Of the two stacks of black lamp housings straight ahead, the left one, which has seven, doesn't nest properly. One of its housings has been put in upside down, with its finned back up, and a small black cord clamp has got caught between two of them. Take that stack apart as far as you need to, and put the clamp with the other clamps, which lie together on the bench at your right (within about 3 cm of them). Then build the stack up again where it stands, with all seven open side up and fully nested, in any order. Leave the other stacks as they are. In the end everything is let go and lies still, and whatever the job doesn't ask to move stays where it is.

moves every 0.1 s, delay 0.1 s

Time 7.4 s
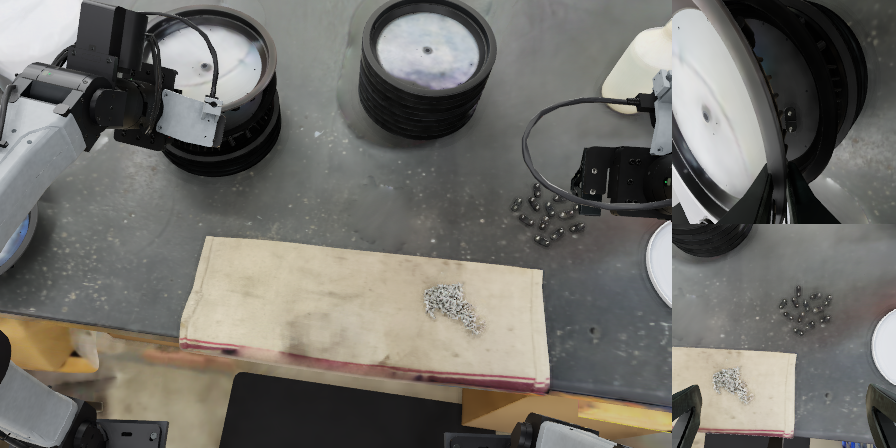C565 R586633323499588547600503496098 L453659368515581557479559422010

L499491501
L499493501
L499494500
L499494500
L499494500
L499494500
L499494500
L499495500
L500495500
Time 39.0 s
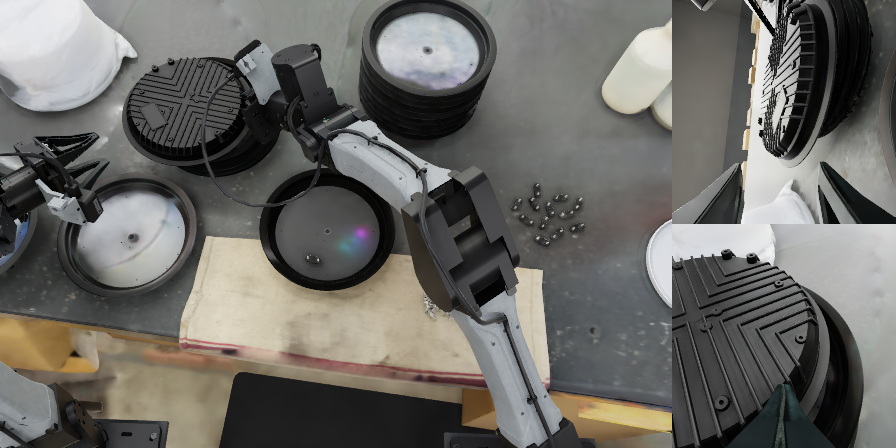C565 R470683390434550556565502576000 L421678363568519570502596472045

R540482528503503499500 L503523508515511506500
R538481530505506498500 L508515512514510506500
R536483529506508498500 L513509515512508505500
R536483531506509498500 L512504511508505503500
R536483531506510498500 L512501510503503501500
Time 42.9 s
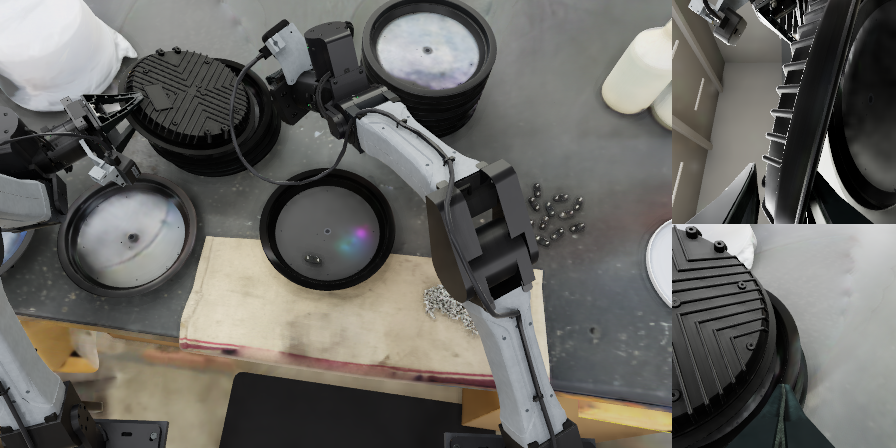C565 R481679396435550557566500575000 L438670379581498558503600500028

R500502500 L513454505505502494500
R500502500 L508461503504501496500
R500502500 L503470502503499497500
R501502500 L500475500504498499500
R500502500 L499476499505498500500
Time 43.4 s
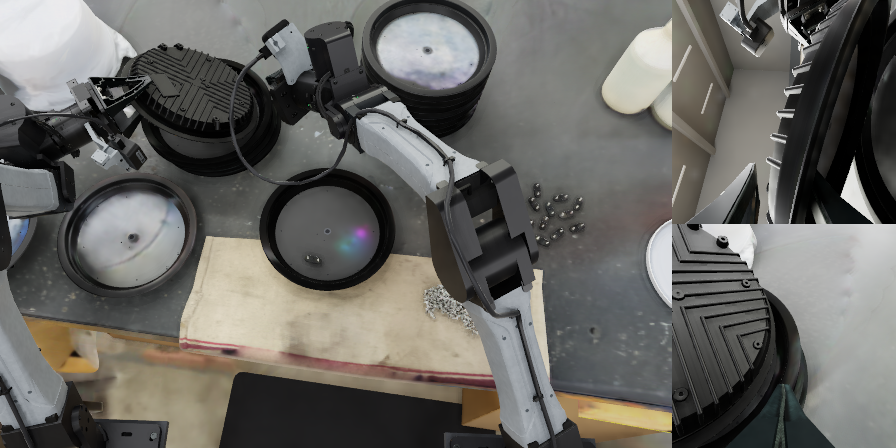C565 R481679396435550557566500575000 L442663381583494555508600499028

R500502500 L499476499505498500500
R500502500 L499476499505498500500
R500502500 L499479499505498500500
L499486499504499500500
R500502500 L499495500
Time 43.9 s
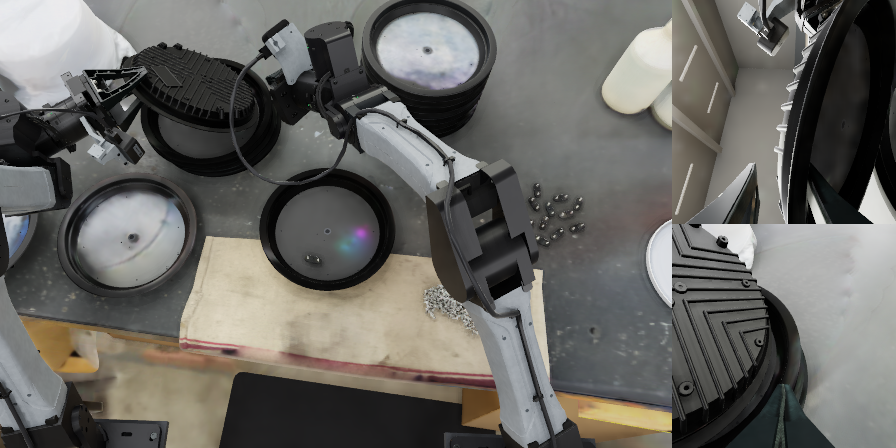C565 R481679396435550557566500575000 L442658381583491556509600503028

R500502500
hold
hold
hold
L499500501500500501472
L499501501500500501472
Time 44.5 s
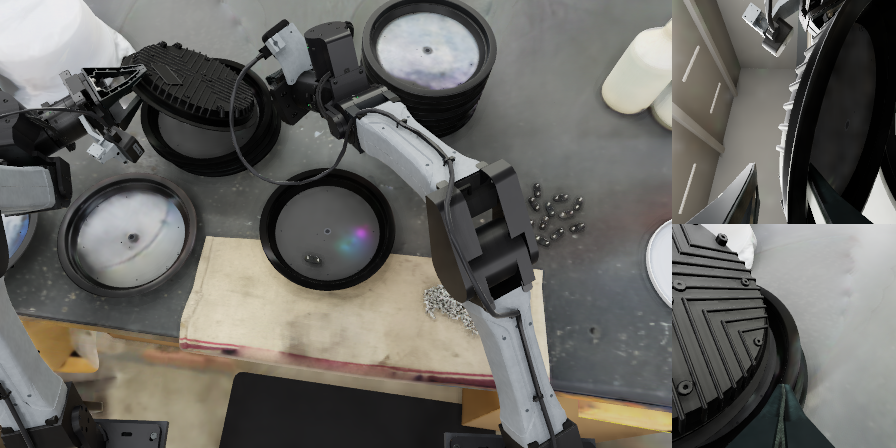C565 R481679396435550557566500575000 L442657381583491556509600503020

L499500500500500501489
L500500500501500501489
L500500500501500501489
R505503487499497498514 L500487500499498502490
R510505475498495497506 L500474500498496503490
R515506462498493495500 L500463498499495504490
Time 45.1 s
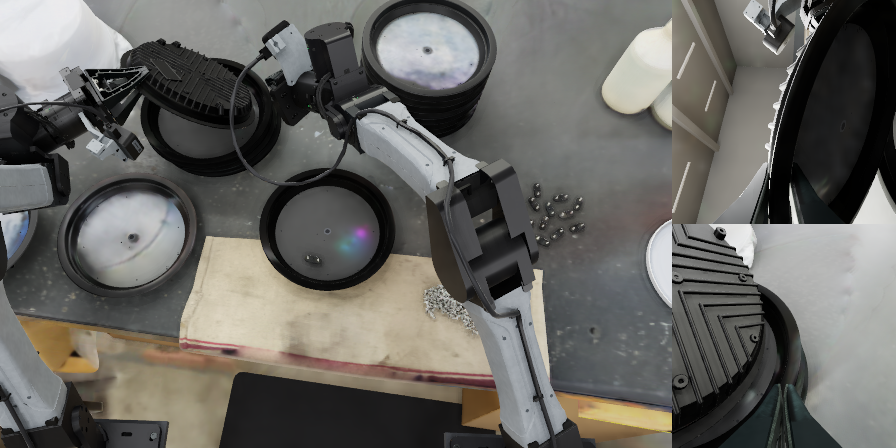C565 R481681395436552556566501575006 L442656381582494557509600498012

R515492457500491496500 L498455498502494506490
R514479456503490498506 L498451498503494507490
R513476455504489499508 L494456496503492508490
R513482453503489498506 L491463492502491509490
R513489452501488497500 L488469490501491510490
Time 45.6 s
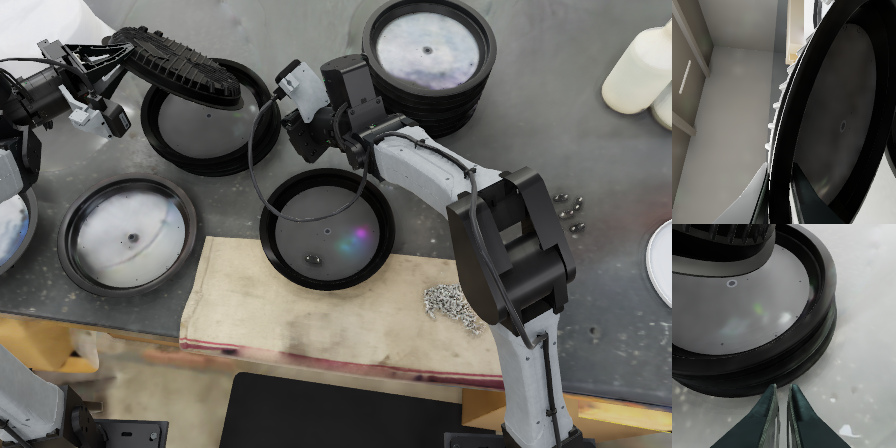C565 R488685379436559548561501580009 L440643380577505564504599487012

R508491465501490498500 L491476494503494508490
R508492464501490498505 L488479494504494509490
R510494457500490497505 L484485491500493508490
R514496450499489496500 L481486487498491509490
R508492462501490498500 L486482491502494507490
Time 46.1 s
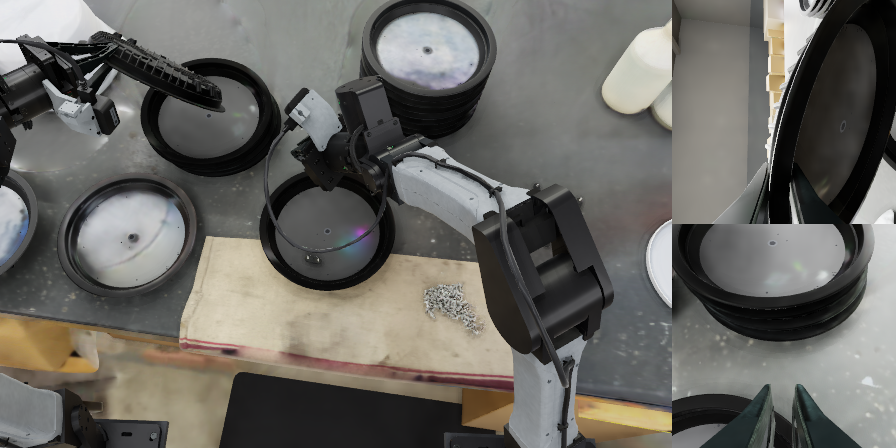C565 R493686366435564541554500584014 L436640375568519571497597478012

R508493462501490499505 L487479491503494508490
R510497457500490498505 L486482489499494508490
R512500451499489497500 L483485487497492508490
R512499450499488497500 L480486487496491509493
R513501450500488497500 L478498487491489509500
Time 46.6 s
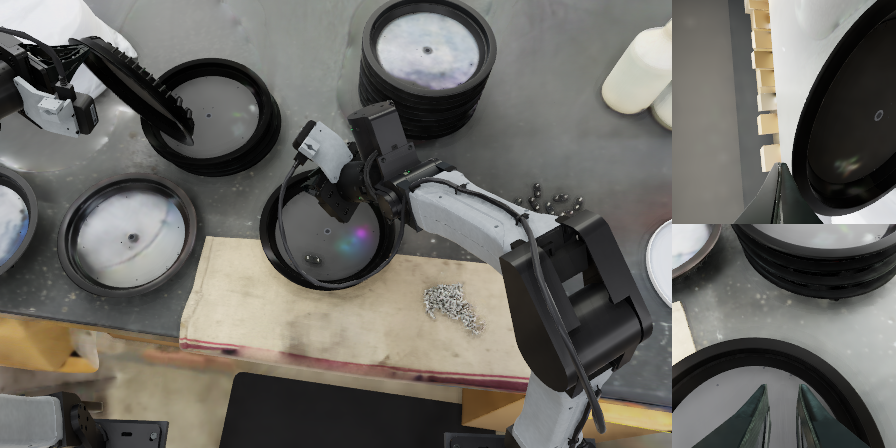C565 R498687352435568534546500589019 L430632370557528577489596473000

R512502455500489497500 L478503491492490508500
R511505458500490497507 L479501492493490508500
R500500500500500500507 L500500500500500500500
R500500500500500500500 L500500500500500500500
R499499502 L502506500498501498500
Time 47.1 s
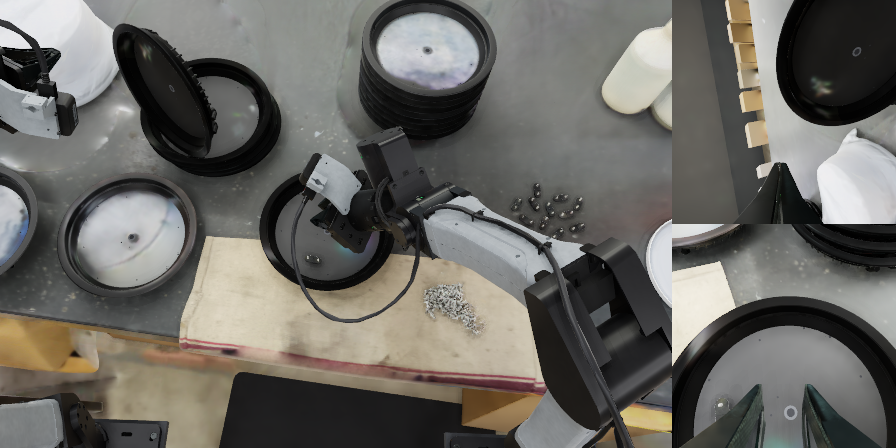C565 R501688341436571529540499592025 L424628366545537581483593467000

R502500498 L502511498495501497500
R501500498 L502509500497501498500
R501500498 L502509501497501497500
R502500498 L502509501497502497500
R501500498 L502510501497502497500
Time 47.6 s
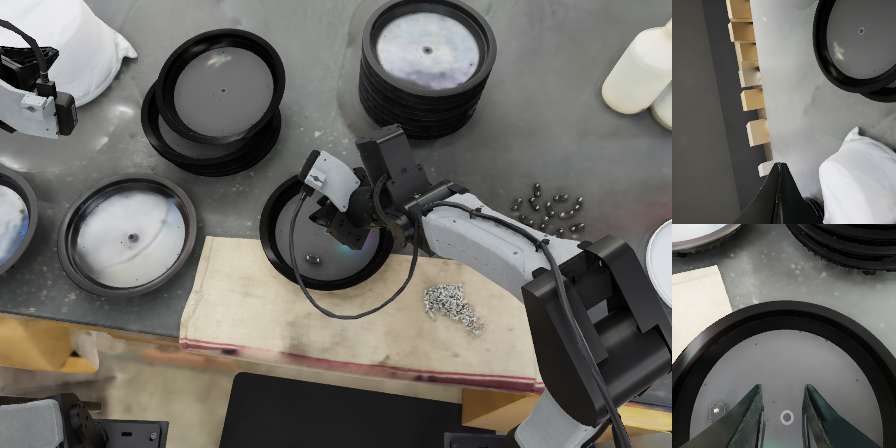C565 R501688342436571529540499591025 L424628365545538581483593466000

R501500498 L503509501497502497500
R499498501503497498500 L503519491495500498514
R497496504506495495500 L503528482493498499506
R495494507509492493500 L503537472491495500500
R491490512512490493500 L502536468492493501500
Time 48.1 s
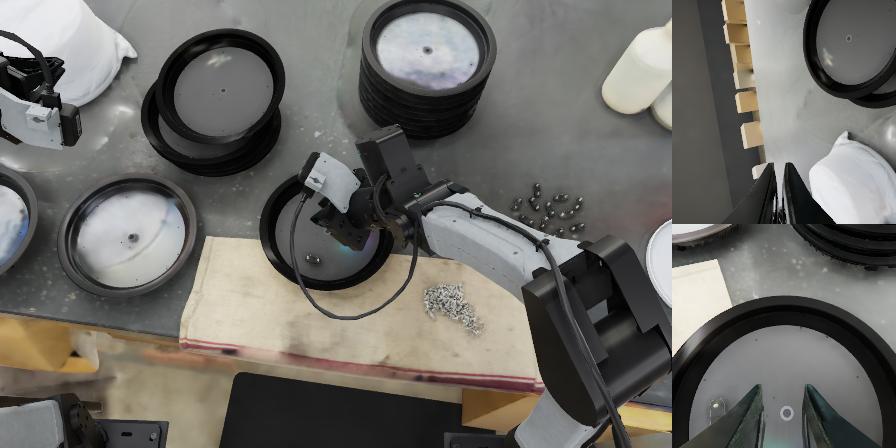C565 R502688342438573529539497592025 L425633362545540580484591463005

R490491513513489492500 L500536467492492502506
R492497509510492493500 L498528478494493501506
R492498509510491493500 L498530479493493501506
R492497510510491492500 L499534475492492501500
R491495512512489491500 L500538469491491501500
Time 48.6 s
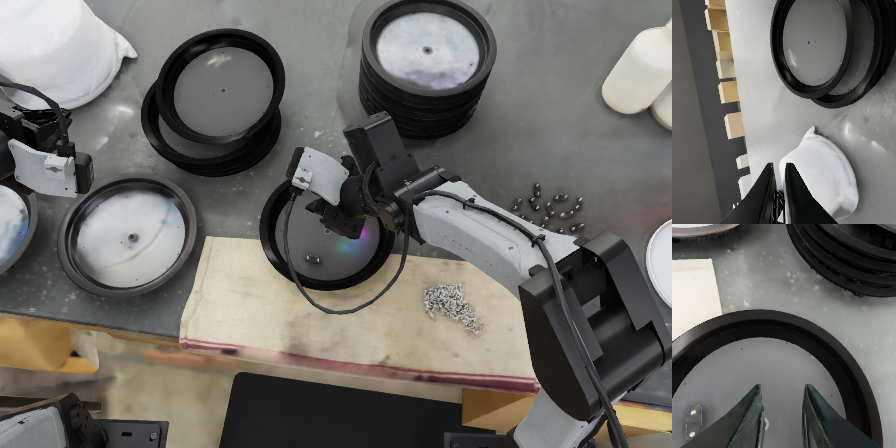C565 R499685345441574532529483594025 L425643351538547580485588456009

R492496509510491493500 L500529478493493501500
R492496509510491493500 L499530478493493501500
R492496510510491492500 L499535475491493501500
R490495511511490491500 L501541469490492501500
R492496509509492493500 L500530478493494501500
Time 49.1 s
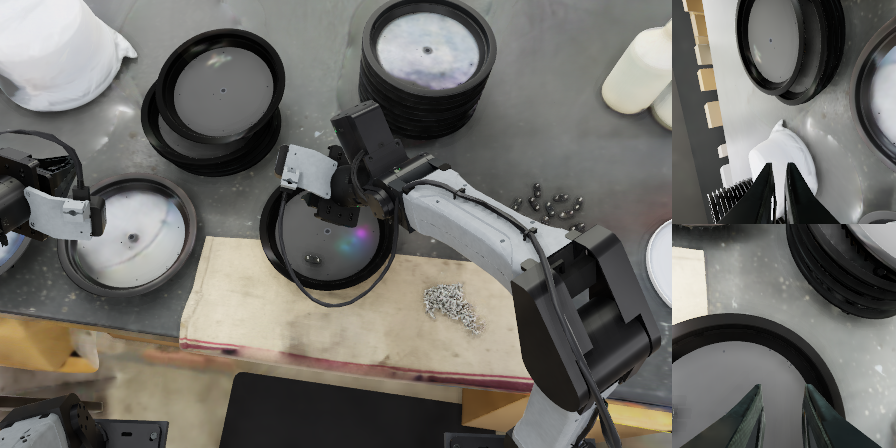C565 R497683349444576534517470594025 L426653340531553579487584448010

R493497509510491492500 L499531477493493501509
R492497510510491491500 L499535474492492502509
R490496512512490491500 L501541468490492502500
R492497509509492493500 L499531478492493501500
R493497509509491492500 L498532478492493501500
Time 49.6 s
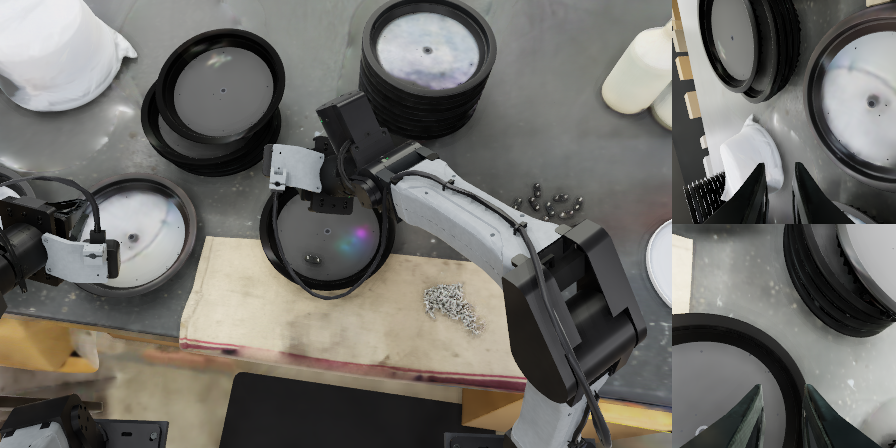C565 R495681352448576538505459591025 L427663329524559577488580442018

R492496510510491491500 L498536474492492501500
R490495511512489491500 L500542468490491502500
R492497508509491493500 L498531478493493501500
R493497508509491492500 L497531478493492502508
R492497510509491491500 L497536474491492502508
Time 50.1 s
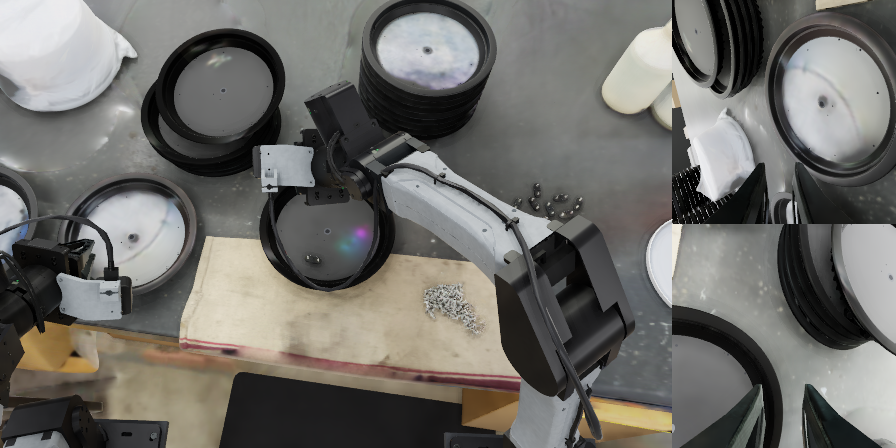C565 R493679356451577541492449586025 L427672319517564575490577437020

R490496511511490490500 L498542468490491502500
R492497509509492493500 L496530478493492501500
R492498509510491492500 L496532480493491502500
R492497511511490491500 L497537478492491502500
R490496511511490490500 L497541476491491502500
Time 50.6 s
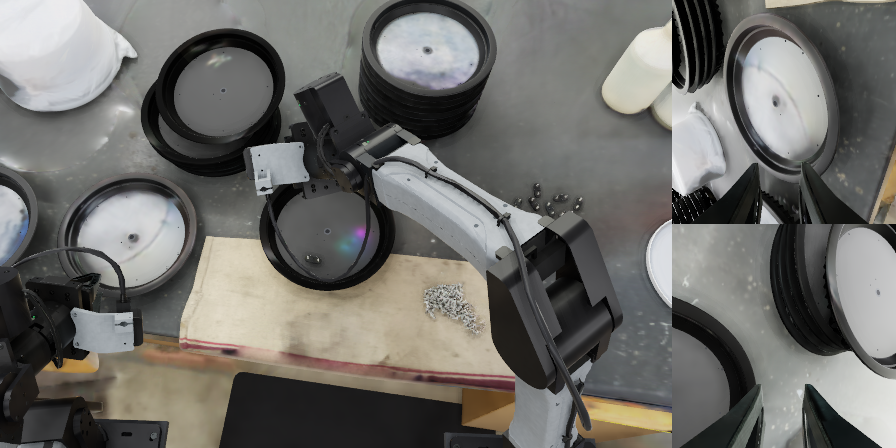C565 R491677359453576545480441578025 L428682309512570571493572431025

R489494512513488488500 L494538490494491502500
R488493515515486487500 L493536504496492501500
R487492517517485486505 L494527505496494501500
R488493517518484484505 L495521498494496501500
R487497517517485484500 L497514497496497501500
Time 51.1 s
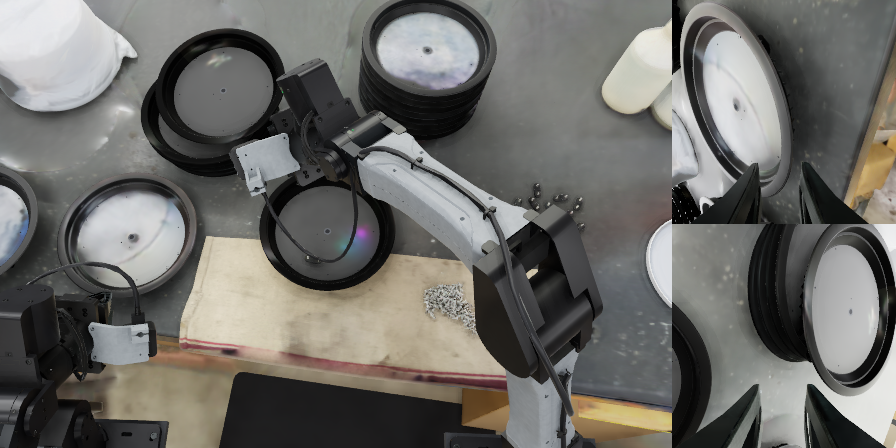C565 R487673365456574551461433563029 L428693307507572569496569428025

R487500517516486485500 L497512497497498501500
R490503513512489488500 L497512497497498501500
R492506510508493492500 L497511497497498501500
R492506510505495495500 L498508498498498501500
R491506509504497497500 L499505499
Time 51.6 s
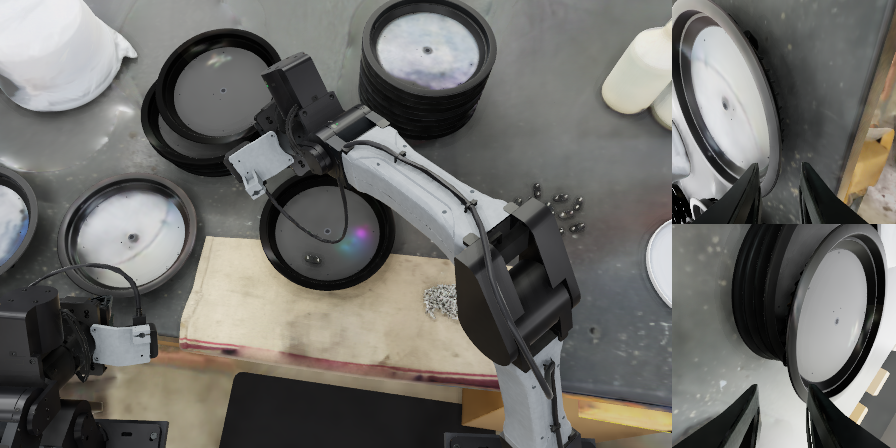C565 R485673370459572555444432547030 L427695307505574567497567426025

R491507508503498498500 L499503500
R492507508503498498500
R491507508502498499500
R491506507502498499500
R493504506
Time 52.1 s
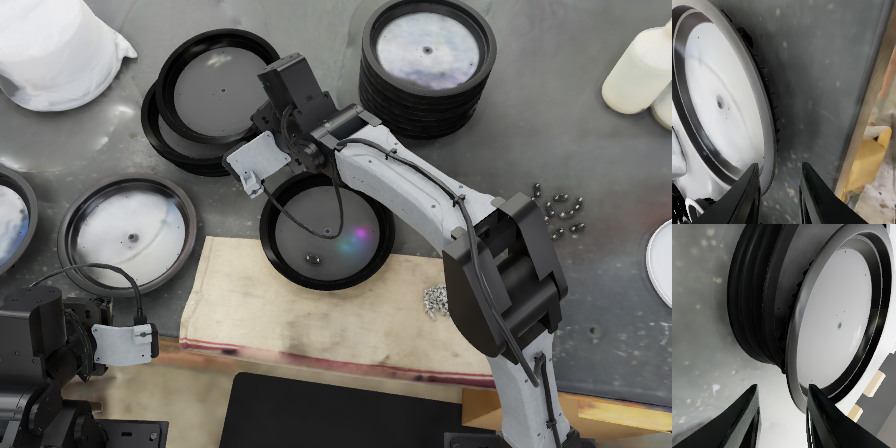C565 R483676372460572556442432546030 L427696306504574567497567426025

R494502504
R494500504
R494499504
R494500504
R495501503
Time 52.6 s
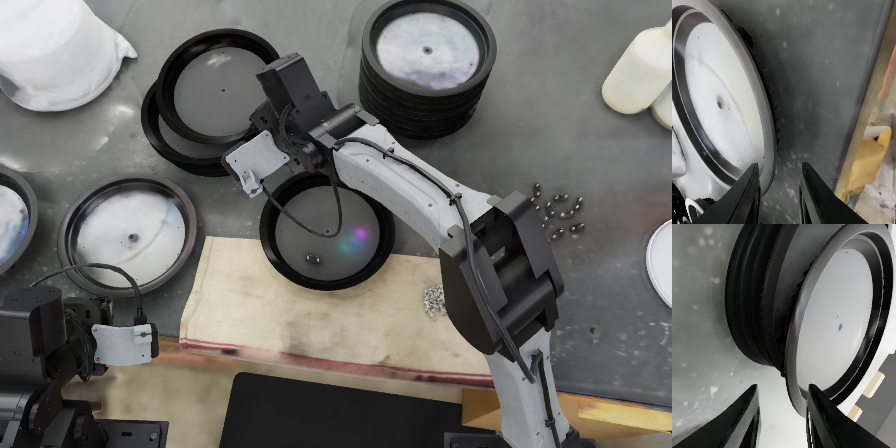C565 R483676373459572556442432545030 L427696307504574567497567426025

R496502502
R497501501
hold
hold
hold
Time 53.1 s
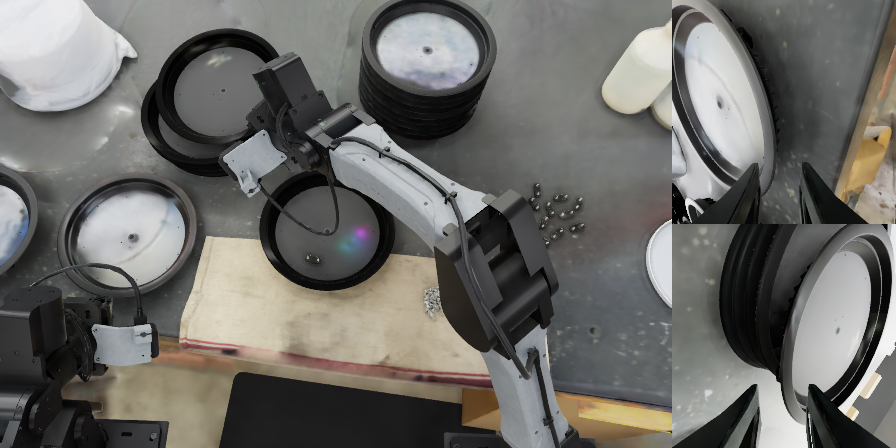C565 R481677373459572556441432544030 L427696307504574567497567426025

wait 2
R500505504
R500510508501501500500
R500514511
R502516512
R500514514
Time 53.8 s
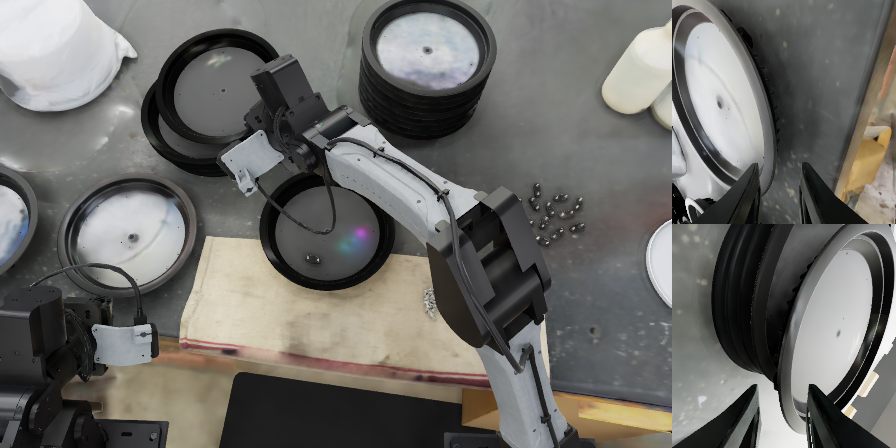C565 R480680375459571557441432543030 L427696307504574567497567426025

R498510515
R497508514
R498508512
R500506509
R502505507
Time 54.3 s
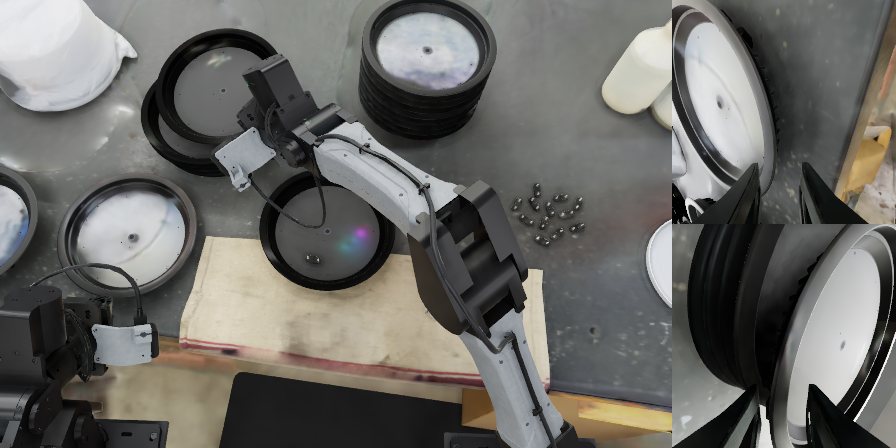C565 R476684380458570558441431542030 L427696307504574567497567426025

R504504504
R505503503
R506504502499501499471
R506504502498501499471
R506502502499501499489
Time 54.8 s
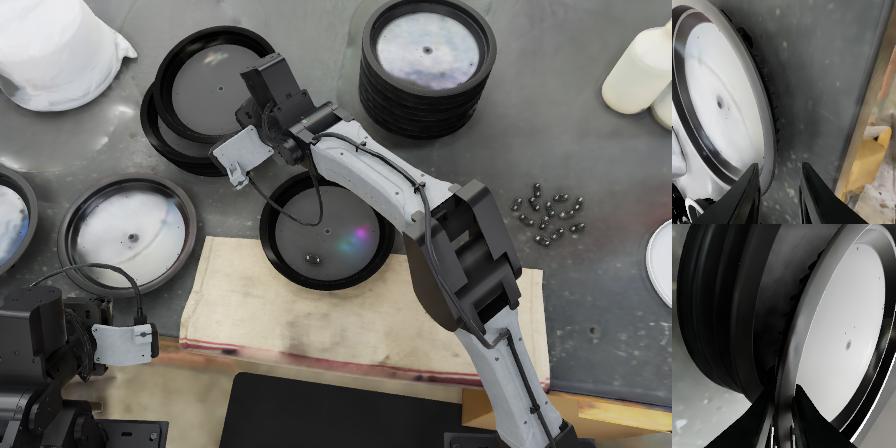C565 R476684381459571558441431542011 L427696307504574567497567426026

R505500502499500500491
R504500501499500500491
R504500501499500500491
R504494501
R504488501
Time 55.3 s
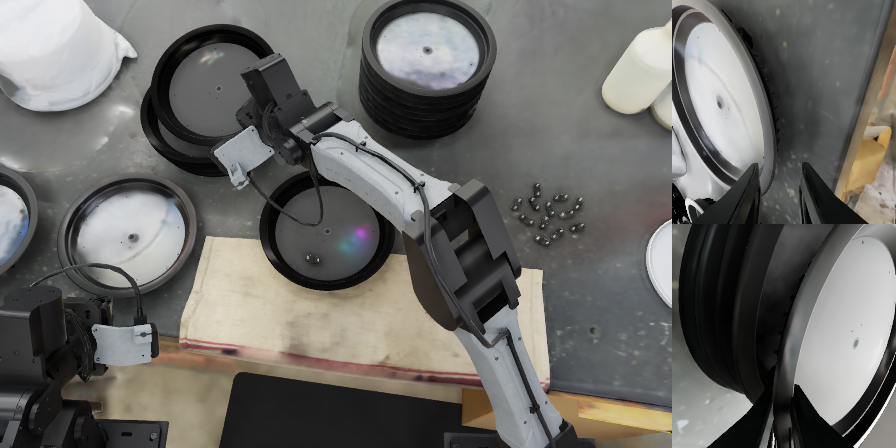C565 R476685381460571558441432543010 L427696307504574567497567426026

R503479501
R501471503
R499472504503500502491
R497474506505500503491
R496477507505501504491
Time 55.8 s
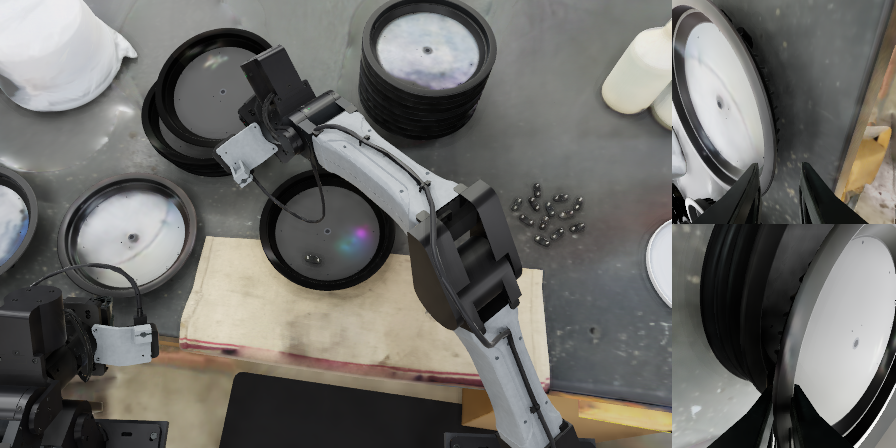C565 R478683379462575554438436546010 L427696307504574567497567426026

R496478507505501504491
R496478507505501504491
R496479506505501504491
R497481506504501504491
R498484504503501503491
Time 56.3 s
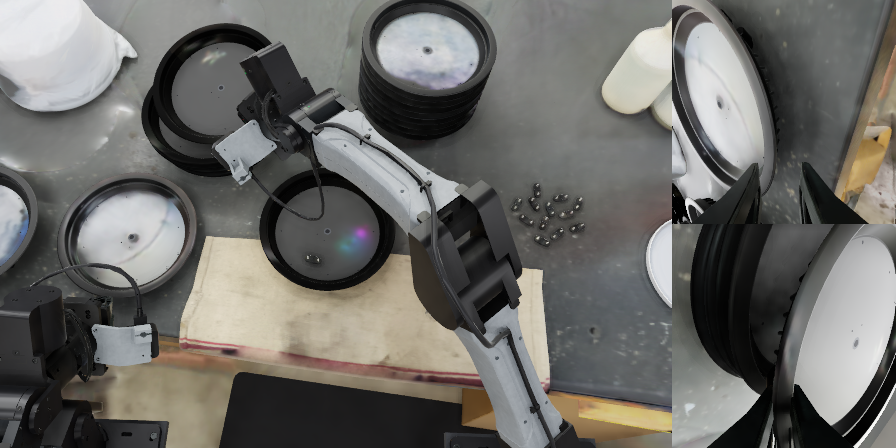C565 R478681380461574555439435545010 L427696307504574567497567426026

R499486503503501503491
R500489502502501502491
R501492500
R501493499
R501494499
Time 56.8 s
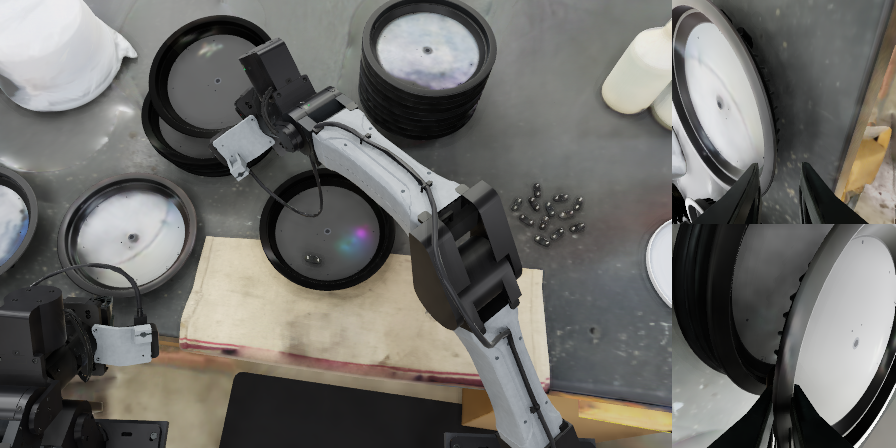C565 R477679381460572557440433543010 L427696307504574567497567426026

R501494499
R501494499
R501494499
R501494499
R501494499
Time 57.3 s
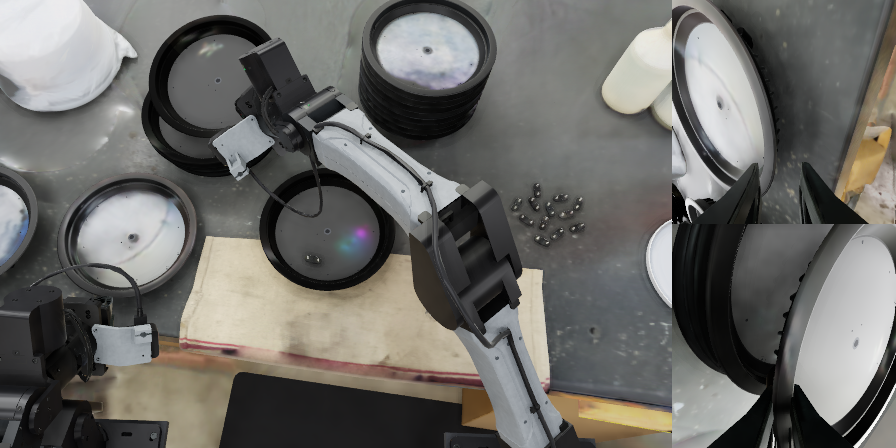C565 R477679381460572557440433544010 L427696307505574567497567426026

R501495500
R500498500
hold
R500502500
hold
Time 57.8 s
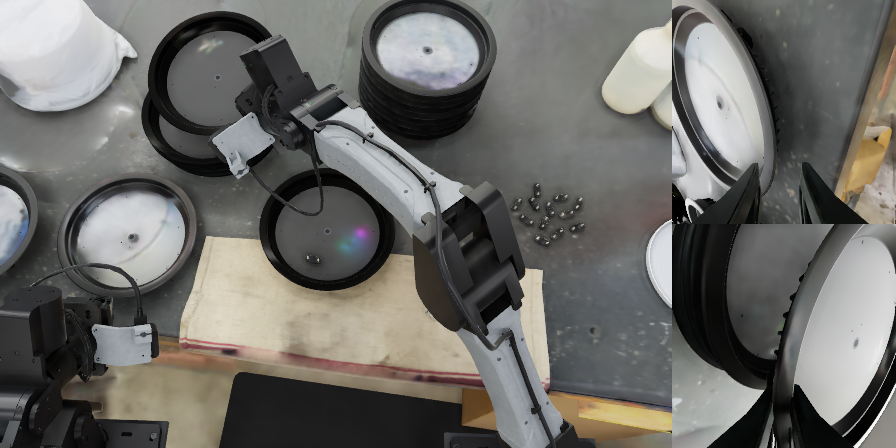C565 R477677381460572557441432543010 L427696307505574567497567426026

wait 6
R496502495497502502491 L498505510
R492503490494503503491 L496509520500499501500
R487503485492505505491 L497516516
R483501484492506507491 L498519509496499501500
R479501482491506508491 L498514506
R476503478490505507491 L498511505
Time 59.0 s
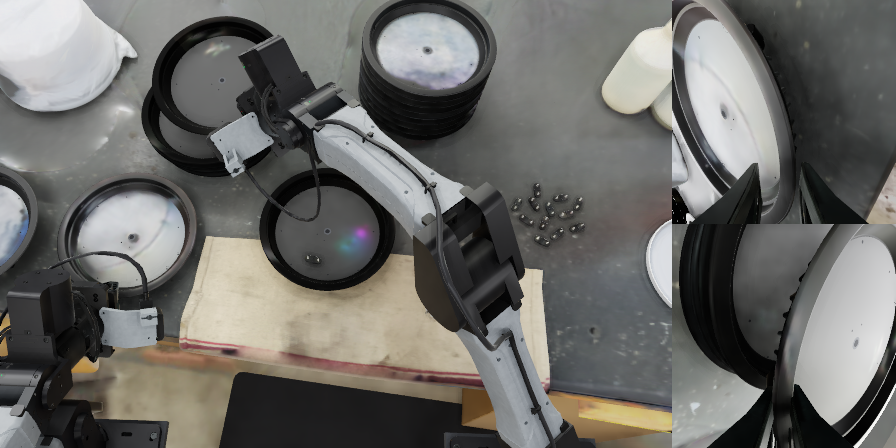C565 R477678379461574555447433552010 L427699314505574567497567426026

R476509479490505507491 L498507503
R477517481491504507491 L498505501
R482528485492502504491 L498502501
R486536489494501502491 L498501500
R490537490495499500491 L498501500500499501474
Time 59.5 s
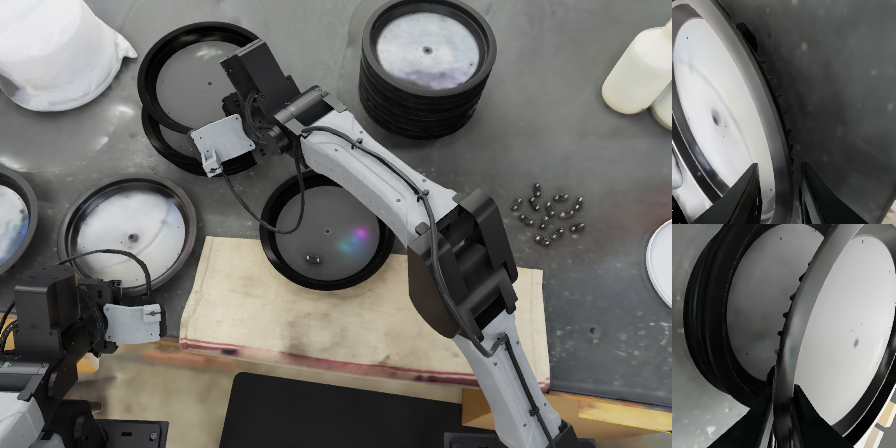C565 R472675375458573553458432560010 L427702315505575566497566425026

R494540487493498497491 L497500500501499501474
R495538486493498496491 L497499500501499501490
R494535487494497496491 L498499501501499501491
R494535487494497496491 L498499501501499501491
R494535487494497496491 L498499501
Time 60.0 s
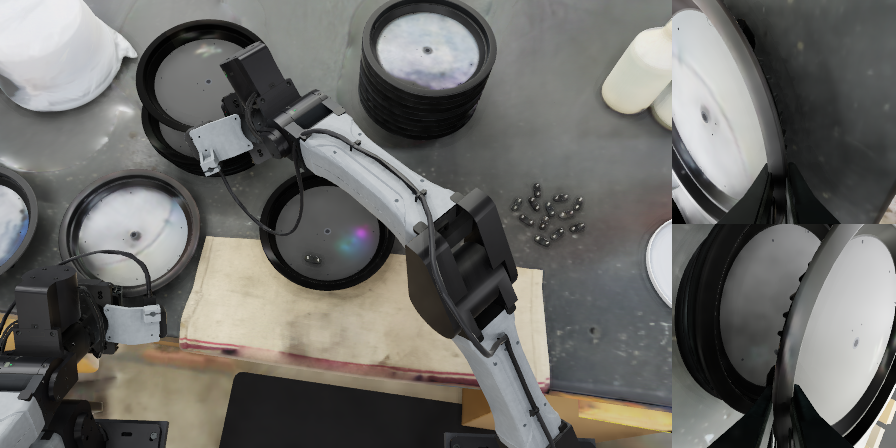C565 R471677375457573554460431560010 L427702315504575566497566425010

R494532489495497496491 L498499501
R496526492496498497491 L499491500
R499517496497499498491 L498484500
R501507500 L498485501
R501499502 L499477507
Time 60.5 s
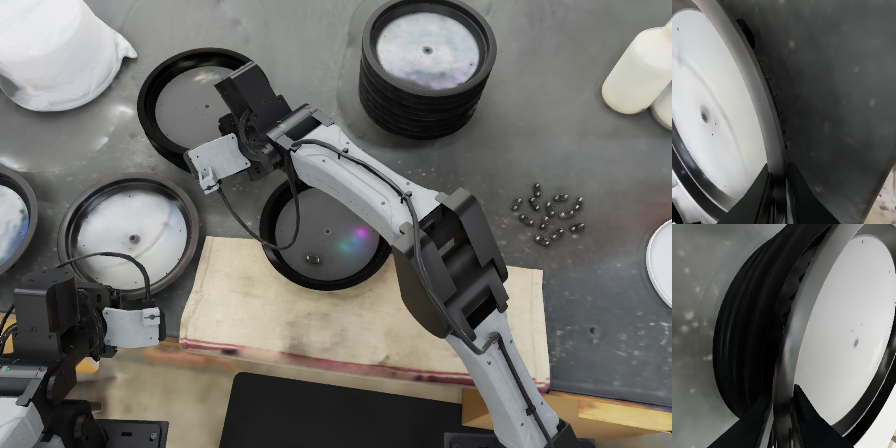C565 R470686372458577548456436563010 L427702313504576565497565424010

R501497502 L500473508503500500491
R501497502 L499470510504500500491
R501497502 L500469512506500500491
R500497502 L501469513507501500491
R500497502 L501467514507501500491
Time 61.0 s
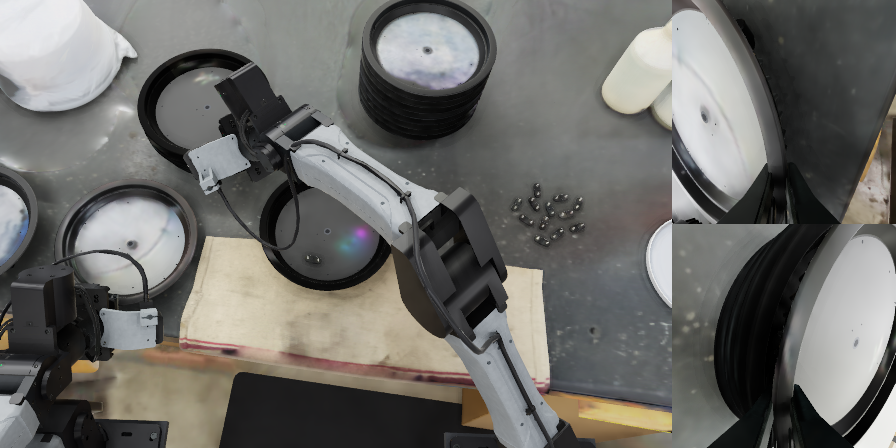C565 R470686372458577548455436563010 L426701311503580561497561420010

R500497502 L501465515508501500491
R500497502 L501465515508500500491
R500497502 L501468514508500499491
R500497501 L501472514508500499491
R500497501 L501473514508501499491
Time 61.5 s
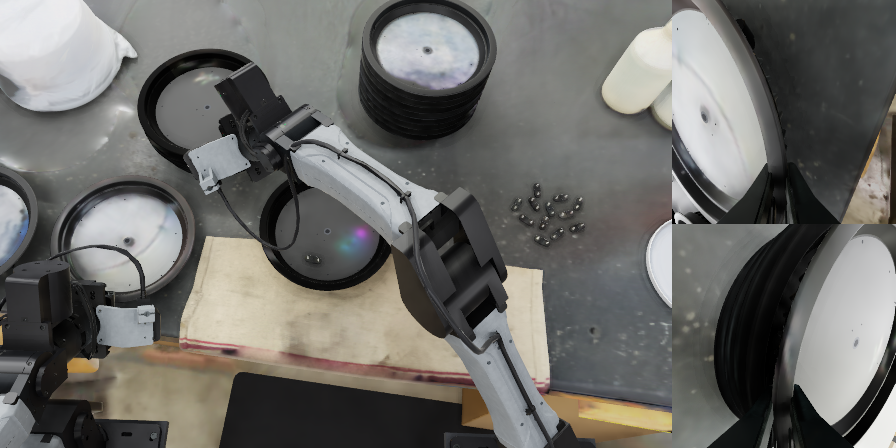C565 R470686372458577548455436563010 L426698311502580560497560420010

R500497501 L502474513508501499491
R500497501 L502474513508501499491
R499497501 L502474513508501499491
R499497501 L502478512506501499491
R499497501 L502487507504501499491
R499497501 L502495503
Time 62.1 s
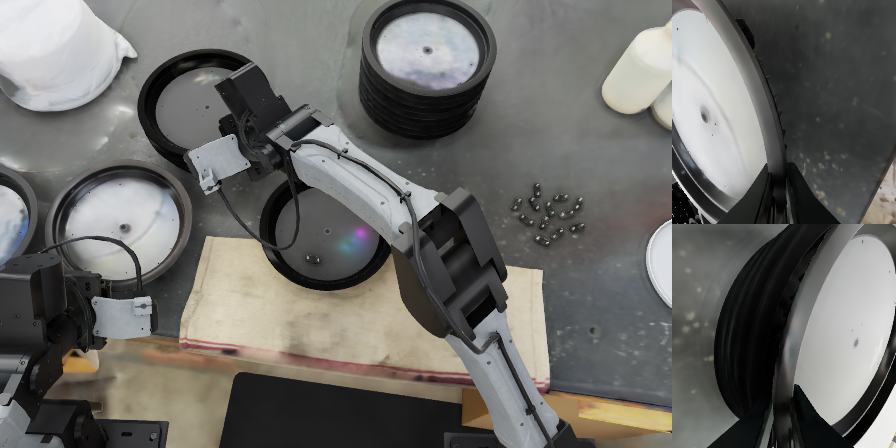C565 R470686372458577548455436563010 L426692314503576565497565424010

R499497501
R500497501
R500498501
hold
hold
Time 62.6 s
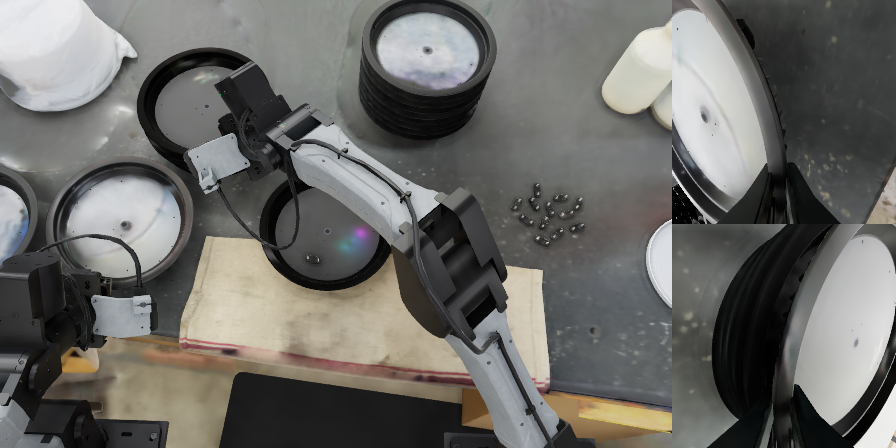C565 R469685372458577548456436563010 L427692314504576565497566425010

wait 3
R500501500
R500503500
R500503500500500500514
R500503500500500500512
R501504499500500500508
R502506498
R502506497
